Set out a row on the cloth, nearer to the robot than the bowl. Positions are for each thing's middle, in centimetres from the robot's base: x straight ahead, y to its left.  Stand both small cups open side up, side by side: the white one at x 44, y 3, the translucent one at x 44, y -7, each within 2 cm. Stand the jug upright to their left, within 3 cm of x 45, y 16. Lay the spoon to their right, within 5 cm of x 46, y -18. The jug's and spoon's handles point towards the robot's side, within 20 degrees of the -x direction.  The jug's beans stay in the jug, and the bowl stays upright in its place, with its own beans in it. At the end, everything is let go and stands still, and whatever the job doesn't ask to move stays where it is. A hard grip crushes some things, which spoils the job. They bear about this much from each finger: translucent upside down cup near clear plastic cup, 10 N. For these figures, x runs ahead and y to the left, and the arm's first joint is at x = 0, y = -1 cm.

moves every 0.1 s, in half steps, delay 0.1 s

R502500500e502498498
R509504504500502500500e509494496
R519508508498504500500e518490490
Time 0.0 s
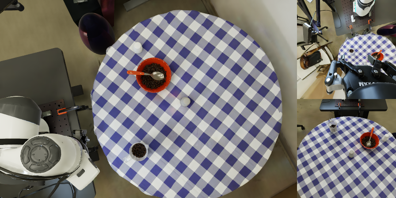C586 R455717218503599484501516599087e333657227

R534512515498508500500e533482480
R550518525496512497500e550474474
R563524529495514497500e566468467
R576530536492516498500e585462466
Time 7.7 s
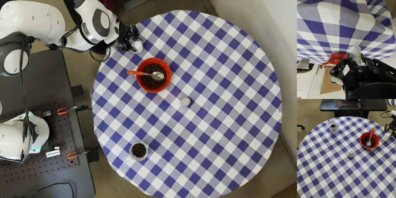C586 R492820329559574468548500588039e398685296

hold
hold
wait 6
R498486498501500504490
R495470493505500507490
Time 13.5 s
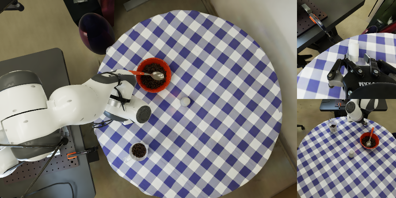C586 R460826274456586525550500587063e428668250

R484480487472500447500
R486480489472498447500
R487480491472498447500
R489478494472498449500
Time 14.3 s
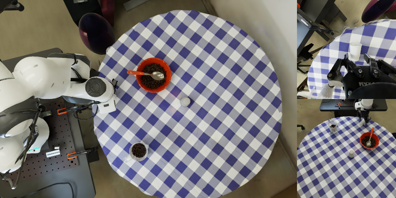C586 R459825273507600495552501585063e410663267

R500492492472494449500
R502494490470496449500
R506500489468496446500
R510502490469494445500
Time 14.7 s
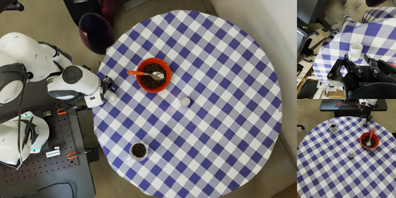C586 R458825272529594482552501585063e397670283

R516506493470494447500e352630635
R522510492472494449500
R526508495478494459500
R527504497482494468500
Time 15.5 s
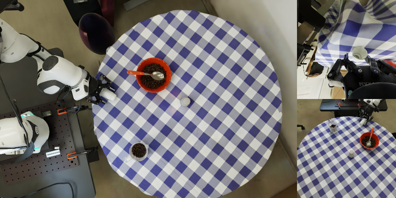C586 R459828271555577467551501586063e368695305

R506490501500498498460e500494498
R504490501500498498460
R500490498498496500460
R498492500498496500460
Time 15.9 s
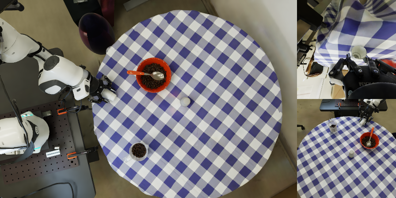C586 R460828272555577467551500586040e368696305

R498484500498496500460
R496476499500498500460
R496468501500498500460
R491466502500498502460
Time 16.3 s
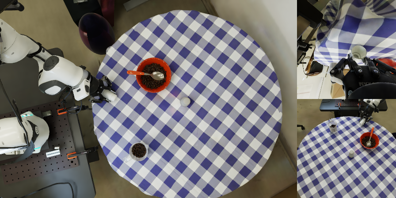C586 R461826271557576467550500586039e366695305

R487476503
R485486503
R485494503501502506490
R488498500503502505490
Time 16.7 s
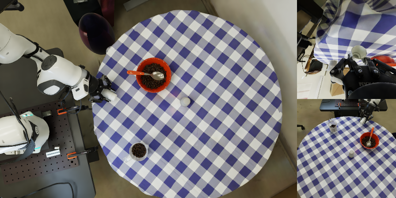C586 R461823271558575467549500587039e362694304

R490498500e506484493
R490500500e507484493
R490500500
R494498501
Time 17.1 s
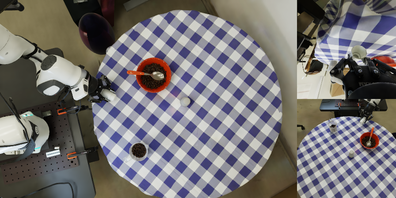C586 R460823271557576468549500587039e362693303

hold
hold
hold
hold
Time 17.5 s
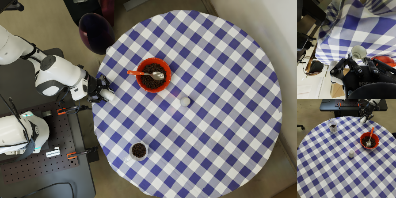C586 R460822272556576468550499587039e362691303

R502502498
R502502498
hold
hold
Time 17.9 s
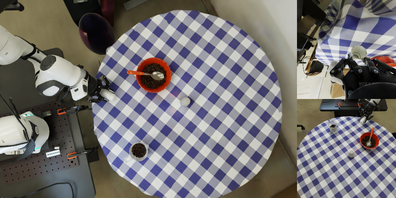C586 R460822271556576468550500587039e363691302

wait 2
R508496500501500504490
R517488497503500507490
R521488496510500518490
R523488497518500530490
R521490496526502542490
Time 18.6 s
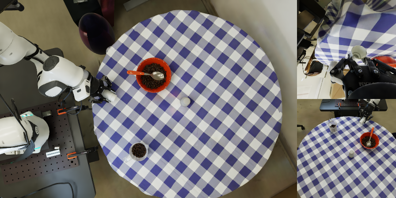C586 R462823270552580469550501587039e374686299

R520486500533502548490
R519480508535500548490
R514480513537498548490
R507484514535496550490
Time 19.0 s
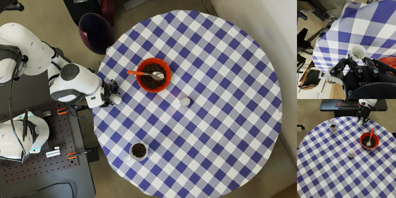C586 R468823267532593480553501585039e400671283

R503486515535496550490
R507488516533496550490
R511492515533494550490
R514496513531494549490
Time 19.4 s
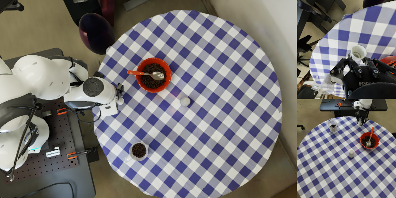C586 R469822267510599494554500584039e413662263

R516500513531494549490
R513504515531494549490
R512508519531496549490
R512512523531496549490
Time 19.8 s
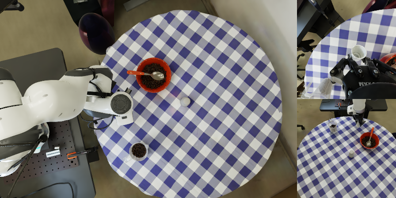C586 R473820265484598510553500585039e420661249

R515520526533498550490
R517526526533498550490
R519528526535498550490
R521530529535498550490
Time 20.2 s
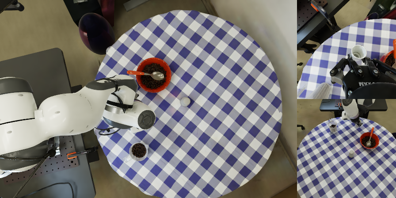C586 R475818263465591521553501584039e426664244

R523530529535498550490
R520536533530498543490
R517540536526498534490e579592482
R512542539521498527490e566584487
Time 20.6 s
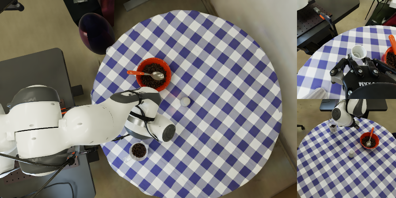C586 R478820262445577533554502584039e438674240

R506534540516498520490
R501530535514498513490
R497528534511496508490
R495524534509496508490
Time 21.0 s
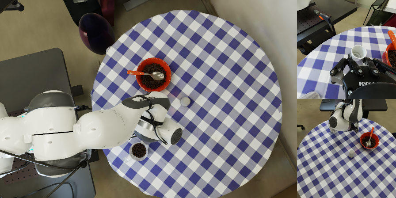C586 R480824263442573536554502584039e443681238

R493518533509496508490
R492514531509498506490
R492512531507498506490
R492512529507498506490
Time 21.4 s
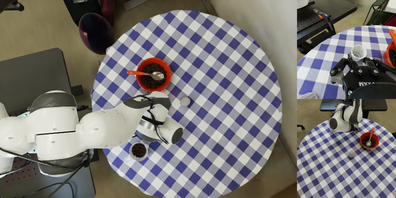C586 R480825263441572536554502584039e444682238

R492510531507498506490
R492510527507498506490
R496510520505500503490
R500506510
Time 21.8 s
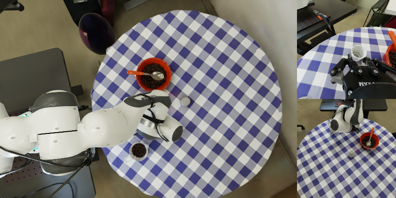C586 R479826266439570538553500585039e445684238

R501502504
hold
hold
hold
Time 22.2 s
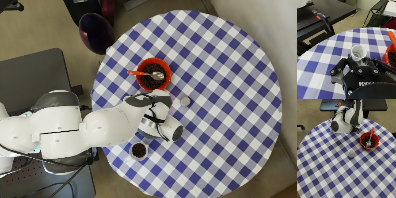C586 R479826267439569539553500585039e445685239

hold
R498498498498500500526
R498498498498500500526
R498498498498500500526
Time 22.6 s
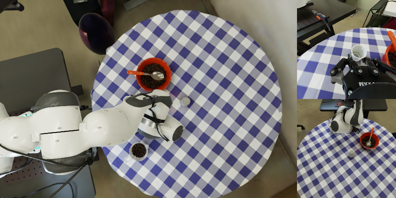C586 R479826267439569539553500585046e445685239

R498498498498500500518
R501480496498500500509
R503464495
R510418492
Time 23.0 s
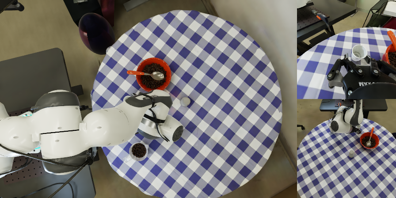C586 R479826267439569539553500585065e445684239

R515376489
R514368501495492493477
R511376515491486484477
R501414537487478475481
